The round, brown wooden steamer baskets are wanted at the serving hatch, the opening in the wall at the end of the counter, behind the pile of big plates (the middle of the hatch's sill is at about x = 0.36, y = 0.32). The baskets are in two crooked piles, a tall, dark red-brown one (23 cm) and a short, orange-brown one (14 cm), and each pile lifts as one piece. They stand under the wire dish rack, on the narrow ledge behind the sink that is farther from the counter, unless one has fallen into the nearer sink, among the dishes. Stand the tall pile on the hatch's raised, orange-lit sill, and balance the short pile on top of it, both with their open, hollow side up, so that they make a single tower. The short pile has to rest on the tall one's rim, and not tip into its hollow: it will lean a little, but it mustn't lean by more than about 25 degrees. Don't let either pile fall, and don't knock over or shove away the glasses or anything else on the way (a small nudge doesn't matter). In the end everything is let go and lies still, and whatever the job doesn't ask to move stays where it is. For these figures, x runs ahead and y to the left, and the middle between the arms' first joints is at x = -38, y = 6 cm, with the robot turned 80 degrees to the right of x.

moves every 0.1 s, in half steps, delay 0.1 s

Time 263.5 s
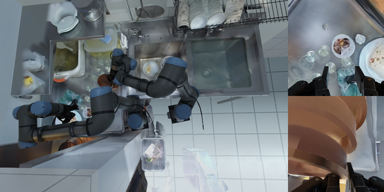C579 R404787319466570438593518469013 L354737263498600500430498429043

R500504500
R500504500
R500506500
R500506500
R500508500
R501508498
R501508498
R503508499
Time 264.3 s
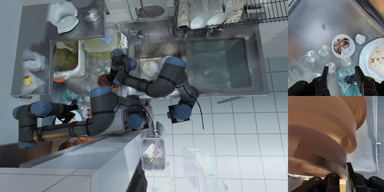C579 R404788319466570438593518469013 L354737263498600500430498429043

R502506501
R502506501
R500506500
R500506500
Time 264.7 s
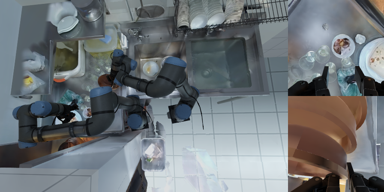C579 R404789319466570438593518469013 L354737263498600500430498429043

R500508500
R500506500
R500506500
R502506501
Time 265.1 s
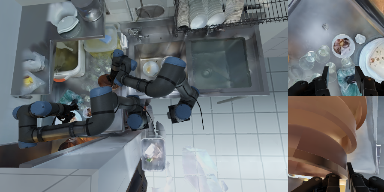C579 R403790319466570438593518469013 L354737263498600500430498429043

R502506501
R502508501
R500504500
R500506500
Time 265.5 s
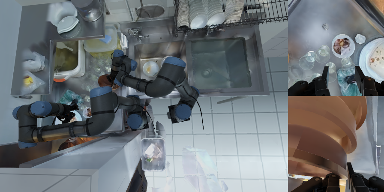C579 R404791319466570438593518469013 L354737263498600500430498429043

R500506500
R500508500
R502508501
R502506501
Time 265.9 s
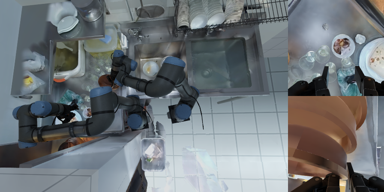C579 R403792319466570438593518469013 L354737263498600500430498429043

R500500500
hold
hold
hold
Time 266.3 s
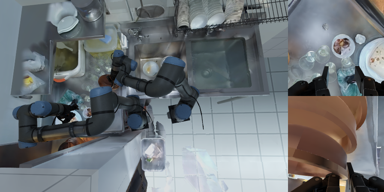C579 R403792319466570438593518469013 L354737263498600500430498429043

hold
R500500500500500500529
R500500500500500500529
R500500500500500500529
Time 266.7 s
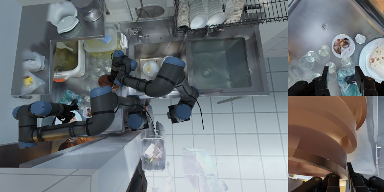C579 R403792319466570438593518469018 L354737263498600500430498429043

R500500500500500500519
R500498500500500500506
R500496500
R504470506
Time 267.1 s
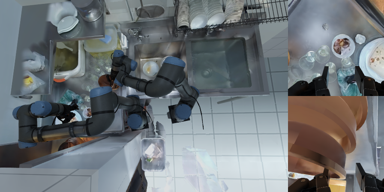C579 R403792319466570438593518469042 L354737263498600500430498429043

R506446513
R508424518
R510422519
R507448511
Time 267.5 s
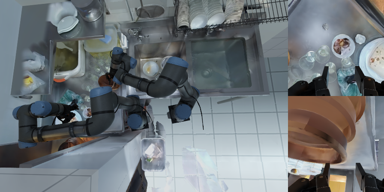C579 R404783321466570438593518469042 L354737263498600500430498429043

R504476506
hold
hold
R512492508500504500500
R545474533502518501500
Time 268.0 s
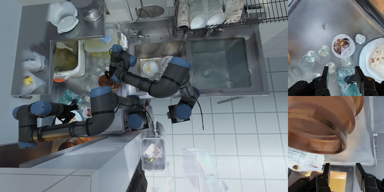C579 R405778322466570438593518469042 L354737263498600500430498429043

R596450564503536499500
R649432587503554497500
R688424591503566497500
R717428582503576497500
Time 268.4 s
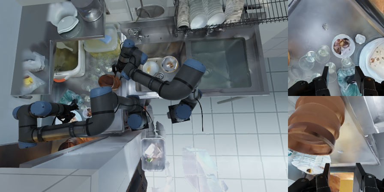C579 R424769333453572449584518448042 L354737263498600500430498429043

R728438563502580501500
R726454540499582502500
R708470517499576504500
R678484502499568504500
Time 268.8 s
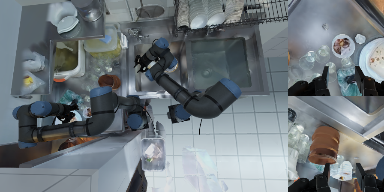C579 R464758344434572478548518414042 L354737263498600500430498429043

R636496494499552504500
R585500494499534504500
R537502496499514502500
R509500499
